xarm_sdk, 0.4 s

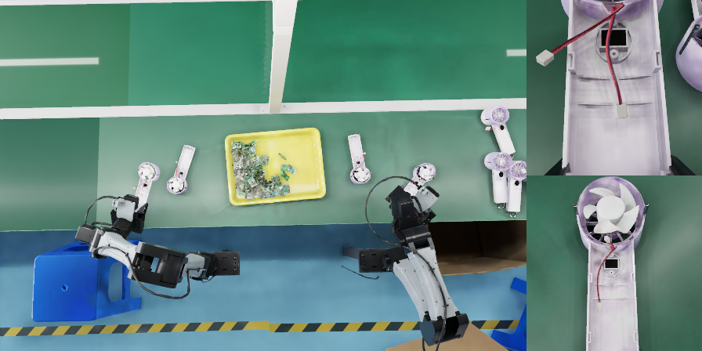R 204 -361 123, 53 -46 -71, -65 -76 1, 97. L 201 532 76, 70 -26 -67, -30 -95 7, 40. Camera 99 128 1475, 14 -1 -99, -2 -100 0
right.set_servo_cartesian([203.9, -361.1, 123.2, 179.6, -44.7, -40.4])
right.set_gripper_position(840)
left.set_servo_cartesian([201.2, 532.0, 75.6, 174.1, -47.8, -12.8])
left.set_gripper_position(349)

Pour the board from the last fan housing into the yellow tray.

right.set_servo_cartesian([203.9, -361.1, 123.1, 179.5, -44.7, -40.4])
right.set_gripper_position(846)
left.set_servo_cartesian([179.0, 558.9, 43.3, 178.9, -44.3, -20.8])
left.set_gripper_position(224)
